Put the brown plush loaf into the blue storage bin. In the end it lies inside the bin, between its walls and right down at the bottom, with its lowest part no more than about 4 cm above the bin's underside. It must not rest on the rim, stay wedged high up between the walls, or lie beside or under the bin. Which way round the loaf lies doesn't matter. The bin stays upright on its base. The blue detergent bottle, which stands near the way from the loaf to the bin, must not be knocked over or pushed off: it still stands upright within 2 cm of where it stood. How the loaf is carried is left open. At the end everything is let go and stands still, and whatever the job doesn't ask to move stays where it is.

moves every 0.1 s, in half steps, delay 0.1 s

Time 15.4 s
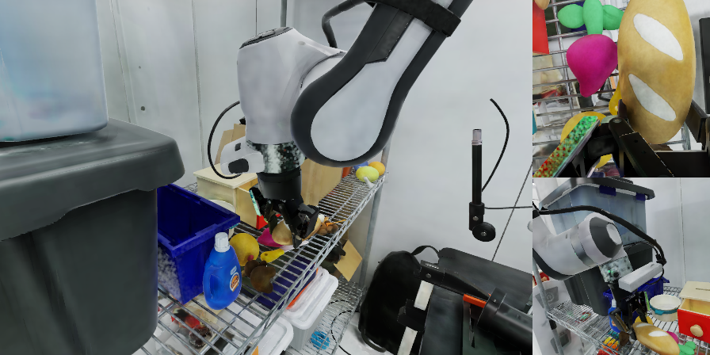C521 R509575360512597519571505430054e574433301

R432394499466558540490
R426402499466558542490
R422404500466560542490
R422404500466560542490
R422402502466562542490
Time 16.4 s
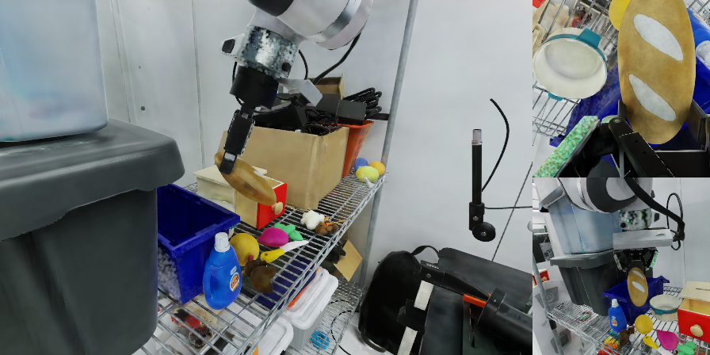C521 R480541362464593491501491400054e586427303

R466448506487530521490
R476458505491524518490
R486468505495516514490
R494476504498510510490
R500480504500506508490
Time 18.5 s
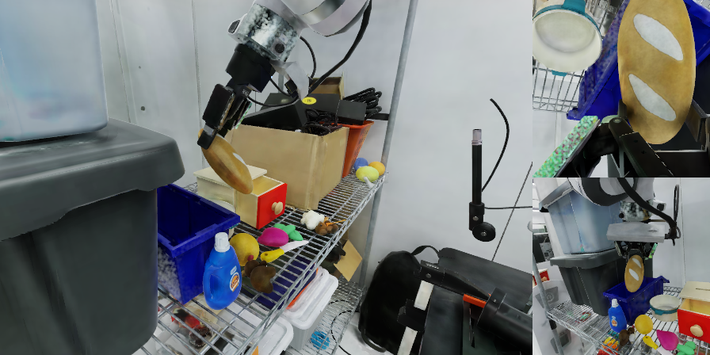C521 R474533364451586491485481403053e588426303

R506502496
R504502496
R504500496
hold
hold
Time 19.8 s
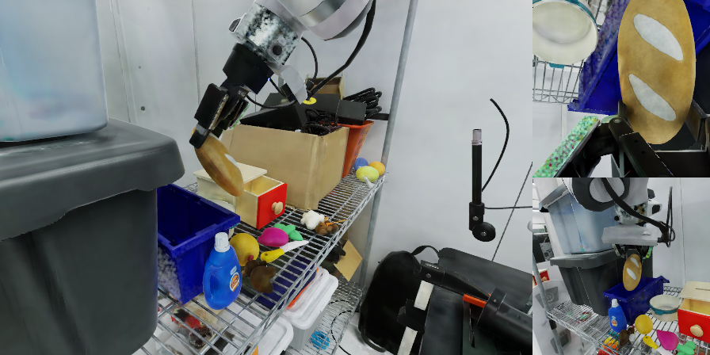C521 R470532362444583496479481404053e588426303

R421560478497530528490
R442562489497522522490
R458580498499514516490
R470588507501510512490
R474594507504508510490
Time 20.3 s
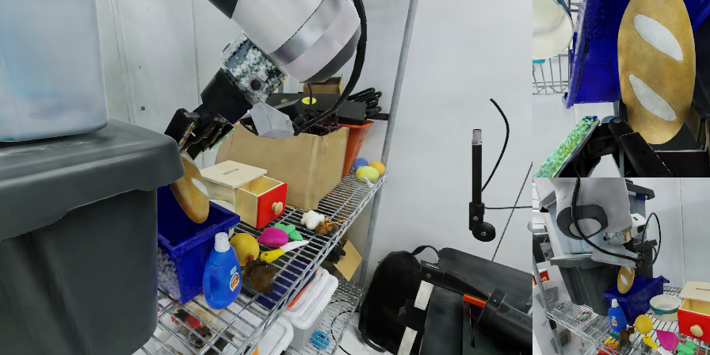C521 R460540357434575505467478408053e584432309

R476574505502504508490
R474570503508504500490
R472560505512502497490
R468552504516502493490
R464548502518502493490
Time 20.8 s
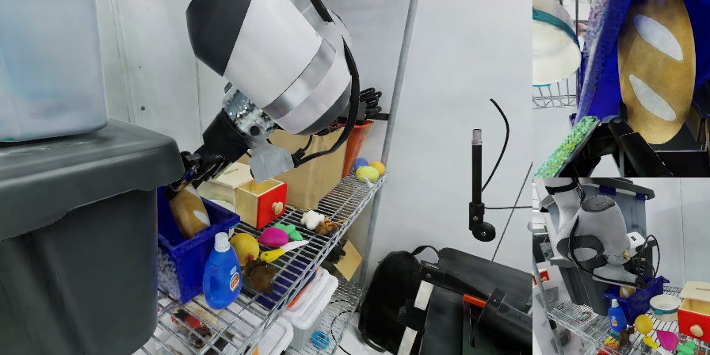C521 R460554356434574511464482408053e581441315

R466536504514502495490
R468534506510502494490
R473532511508502494490
R475530513508504494490
R476528509508504494490
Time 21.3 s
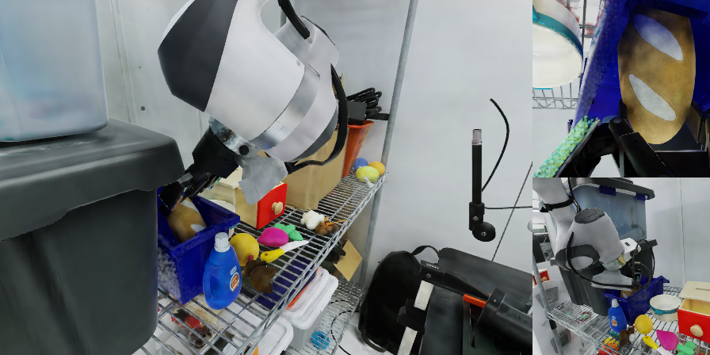C521 R459559355438577518465493407053e573443311

R474524505506504496490
R474524503506504496490
R476524503506506496490
R478522505504506498490
R476516505
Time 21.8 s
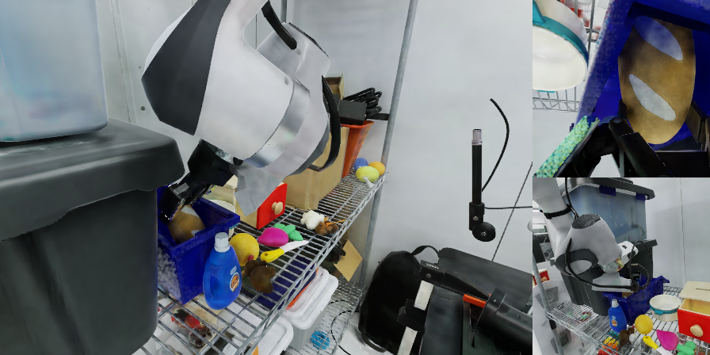C521 R458562355442578523464500407053e568444307

R476512505
R478512507
R480512507
R480512505
R478512503
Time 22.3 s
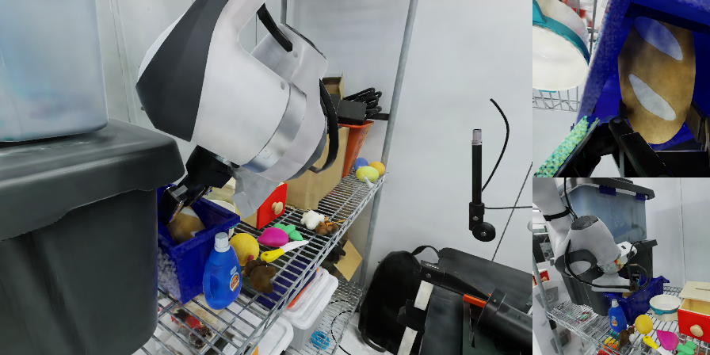C521 R458563356442578524463501407053e567444305

R478512503
R478512503
R478512503
R478512503
R480512501
R484512501
R490508502
R496504504
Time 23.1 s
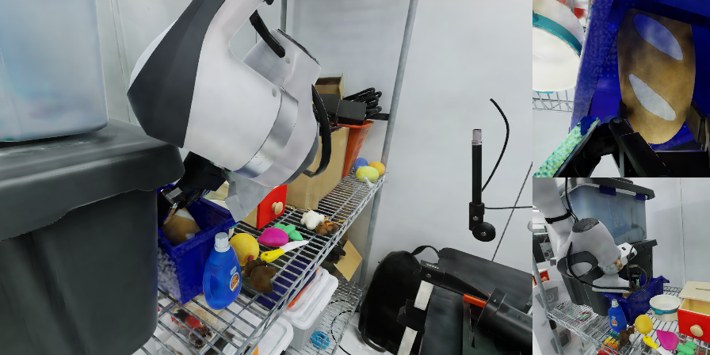C521 R456564356442578524462500408053e565446305

hold
hold
hold
hold
R500500500500498500514
R500500500500498500513
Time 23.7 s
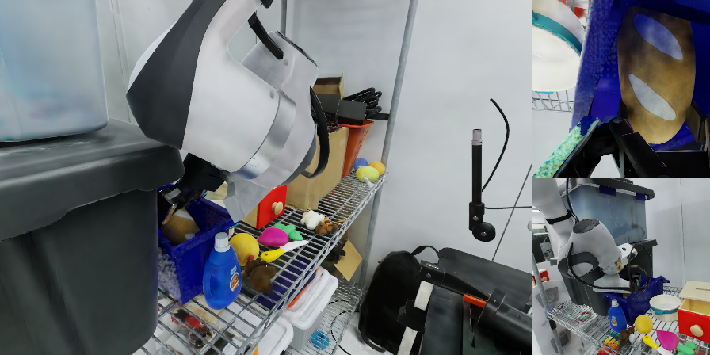C521 R455564356442578524462500408053e565447305

R498500500500498500513
R498500500500498500508
R504484496
R508468492
R533442488
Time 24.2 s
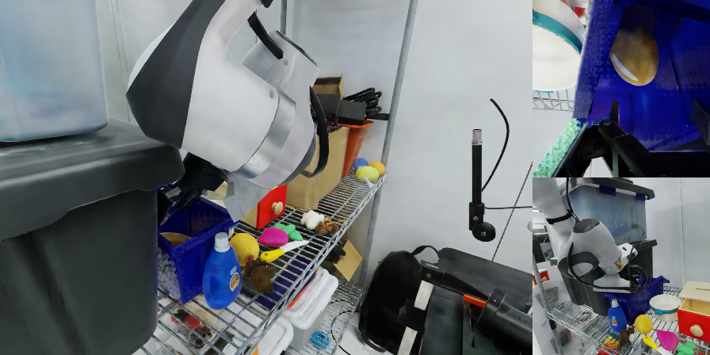C521 R455564356442577525462500408066e565446305

R555416483
R585404478
R607400475
R611412473498498496500
R605428473498496494500
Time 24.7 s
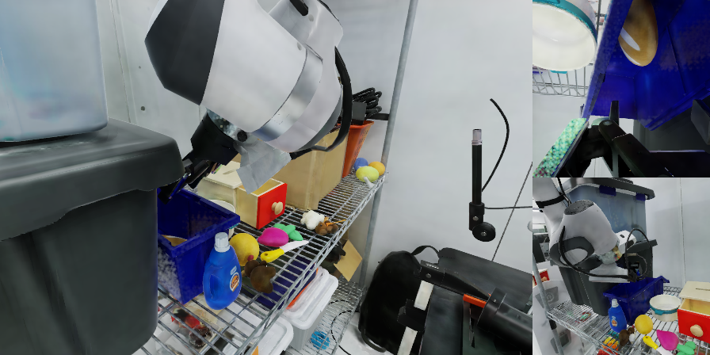C521 R461551357440576526460500408066e572437304

R580454470498494494500
R556476469498494494500
R535490470496494494500
R523498475496494496500
R519496479496494496500
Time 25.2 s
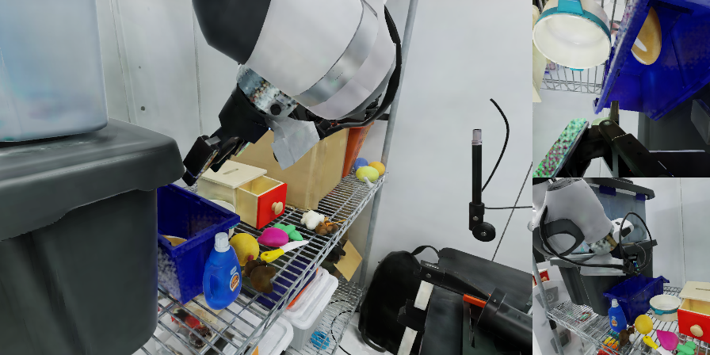C521 R471544356441577526460501408066e581429302

R517496481498494496500
R515494483498494498500
R515494483498494498500
R515494483498494498500
R515494485498494496500
R515494485498494496500
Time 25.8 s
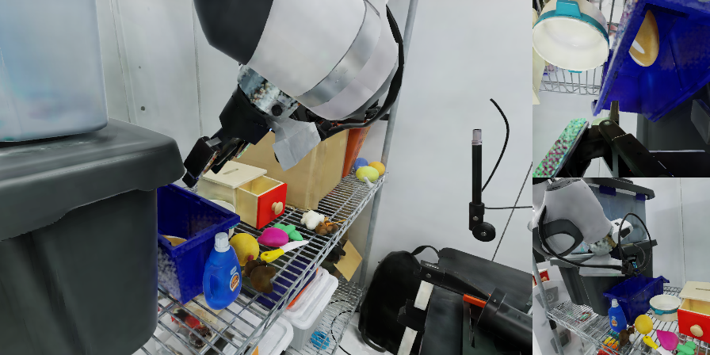C521 R471544355441577526460500408066e581428302

R515494487
R513492489
R512494491
R512494491
R512496491
R512496491
R512496493
R512494493
R512494493
R512494493
R512494493
R512496493
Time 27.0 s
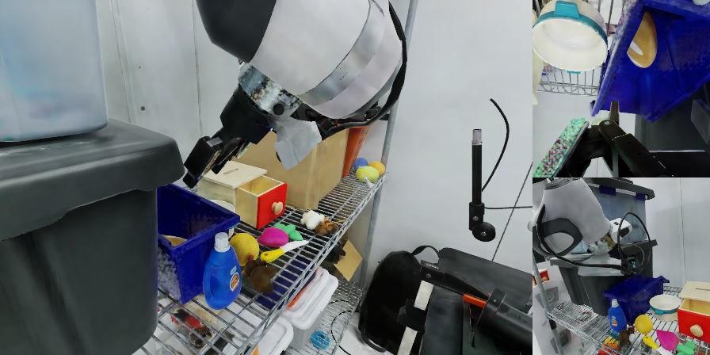C521 R472544354441577525461500408066e582428301

R512496493
R508496494
R506498496
R504498496
R502500498
